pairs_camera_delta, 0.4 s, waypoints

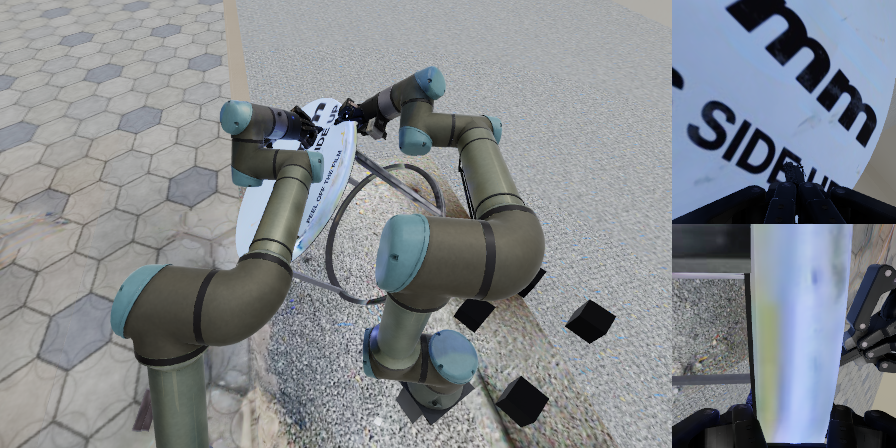R 22 -292 1006, -65 10 75, -72 -39 -57, 47. L -55 -282 1008, 57 -15 81, -37 -92 9, 1. Camera 1321, 0 -63 -77

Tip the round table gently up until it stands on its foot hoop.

R: position x=+16 y=+0 z=+3 rotation rx=-0.1 ry=-1.1 rz=+0.8 grip=-15 | L: position x=+0 y=+0 z=+0 rotation rx=+0.0 ry=-0.1 rz=+0.0 grip=-1
